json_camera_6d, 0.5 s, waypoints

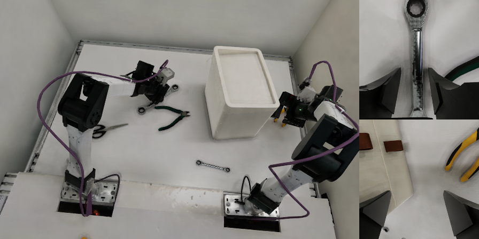R 406 -13 917, -30 -15 94, 89 31 34, 90. L -97 -113 1040, 47 -3 88, 65 69 -33, 44. Camera 896, 2 -46 -89
{"right": {"position": [0.406, -0.013, 0.917], "rotation": [0.342, -0.939, -0.043, 0.889, 0.309, 0.339], "gripper": 0.090}, "left": {"position": [-0.097, -0.113, 1.040], "rotation": [0.596, -0.728, -0.340, 0.651, 0.685, -0.325], "gripper": 0.044}}

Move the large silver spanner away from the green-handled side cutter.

{"right": {"position": [0.406, -0.013, 0.917], "rotation": [0.342, -0.939, -0.044, 0.889, 0.308, 0.339], "gripper": 0.090}, "left": {"position": [-0.098, -0.103, 1.046], "rotation": [0.594, -0.735, -0.327, 0.654, 0.678, -0.335], "gripper": 0.044}}
